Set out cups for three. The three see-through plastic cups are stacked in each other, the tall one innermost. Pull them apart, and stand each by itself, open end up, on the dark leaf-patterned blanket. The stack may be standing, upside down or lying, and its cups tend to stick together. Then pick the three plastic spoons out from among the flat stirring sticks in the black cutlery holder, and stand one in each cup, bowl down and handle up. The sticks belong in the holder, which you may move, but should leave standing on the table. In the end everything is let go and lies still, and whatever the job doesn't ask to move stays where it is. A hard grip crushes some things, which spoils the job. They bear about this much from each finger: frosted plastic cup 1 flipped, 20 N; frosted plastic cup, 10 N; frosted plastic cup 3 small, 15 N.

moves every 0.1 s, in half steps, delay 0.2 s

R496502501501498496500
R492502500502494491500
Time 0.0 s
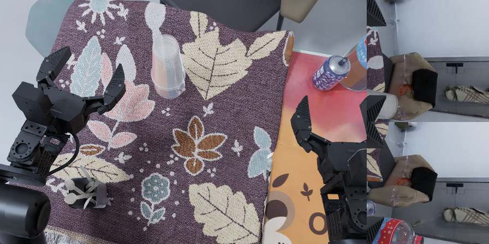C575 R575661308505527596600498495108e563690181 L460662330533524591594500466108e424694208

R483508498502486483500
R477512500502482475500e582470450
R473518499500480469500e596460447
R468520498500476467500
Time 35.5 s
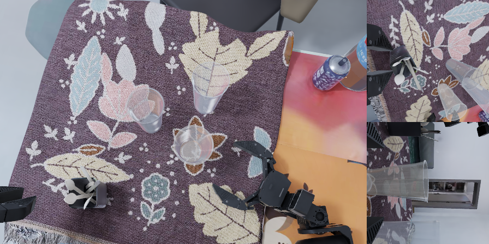C575 R519709281412501548548499588108e582682168 L426674256548586520584463459032e369617173

L504502499498500500492e502482500
L504500499500500500495e501482498
hold
hold
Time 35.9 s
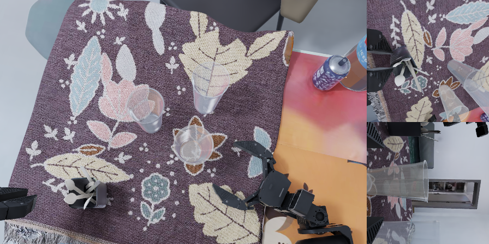C575 R519709281412501548548499588108e582682168 L426675256547586519584463459023e369615173

hold
hold
L505502503496498501500
L506502507493494504500
L510506516486486510500
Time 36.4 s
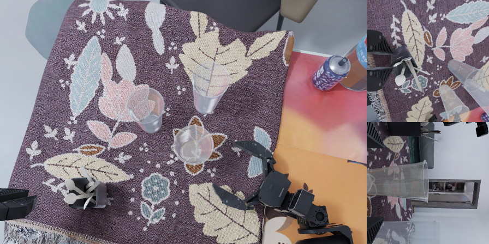C575 R519709281412501548548499588108e582682168 L427675256547586519584463460022e369613173

L514508523483480515500
L516514523477478516500
L519514524475476517500
L520526522479480516500
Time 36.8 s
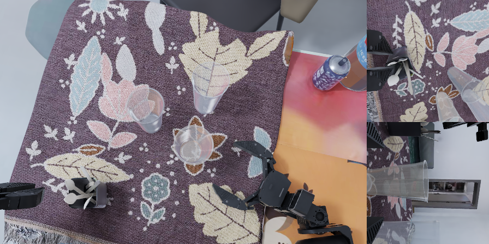C575 R519709281412501548548499588108e582682168 L430676260538591515591466476022e368598184

L521536519483484515500
L523552511489490507500
L524566504495498503500
L516544496
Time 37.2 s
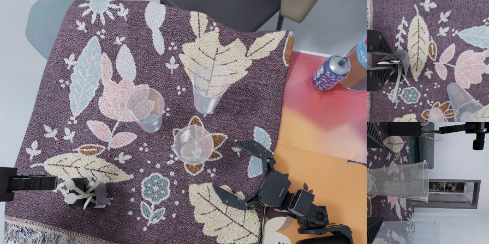C575 R519709281412501548548499588108e582682168 L434682265528596509596472491022e366590199

L515538494
L511546503
L514540497
L509526496
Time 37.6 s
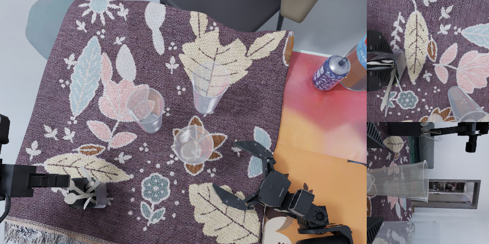C575 R519709281412501548548499588108e582682168 L437693266527596508596474492022e364594207

L504514499
L502506500
L500502500500498500478
L500502500500498500478
